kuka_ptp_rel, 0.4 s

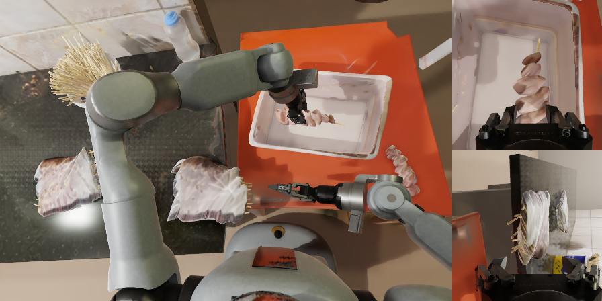R joints -70 29 -5 126 -56 36 -10, 250 4 89, 10 92 -37, 4 37 93, 82. L joints 141 78 -82 -80 -75 31 39, 481 -83 85, -4 -34 -94, -100 8 1, 43. Camera 137 -8 973, 25 18 -95, 5 -98 -17

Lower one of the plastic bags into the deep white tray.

R: PTP_REL {A1 -1.41, A2 5.33, A3 -2.19, A4 -6.63, A5 -8.96, A6 2.61, A7 11.02}
R: GRIP(82.5)
L: PTP_REL {A1 -1.33, A2 -4.73, A3 1.19, A4 -3.54, A5 0.43, A6 -0.30, A7 -0.75}
L: GRIP(32.3)
